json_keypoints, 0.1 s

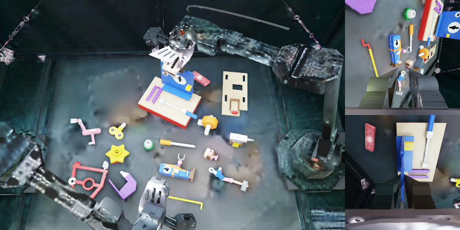R 253 -51 160, 7 10 -99, -89 46 -2, 5. L -112 -8 124, 66 -35 -66, 65 -17 74, 14. Camera -313 -21 961, 45 -1 -89, -1 -100 1
{"right": {"points": [243.7, -63.1, 279.0, 263.5, -57.0, 160.1, 241.6, -45.5, 159.6]}, "left": {"points": [-190.9, 34.4, 203.8, -100.5, -10.6, 136.8, -122.7, -4.8, 111.6]}}

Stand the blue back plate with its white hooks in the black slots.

{"right": {"points": [238.2, -67.4, 276.2, 256.1, -60.7, 157.3, 238.6, -51.0, 156.9]}, "left": {"points": [-190.9, 34.3, 203.9, -100.4, -10.6, 136.9, -122.7, -4.8, 111.6]}}
